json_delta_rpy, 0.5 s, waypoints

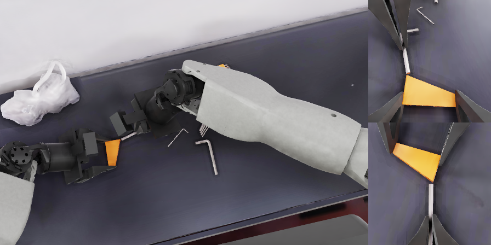R 459 100 20, -12 50 -86, 97 25 1, 4. L 422 179 13, 0 -81 -59, -100 1 0, 57. Camera 165 67 1258, 23 -5 -97, -21 -98 0

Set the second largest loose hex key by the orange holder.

{"right": {"position": {"x": -16.2, "y": 3.2, "z": -0.2}, "rotation": {"roll": -0.2, "pitch": 0.2, "yaw": 0.2}, "grip": 0.00}, "left": {"position": {"x": -3.2, "y": 6.5, "z": -18.7}, "rotation": {"roll": 2.0, "pitch": 1.0, "yaw": 1.4}, "grip": 0.50}}
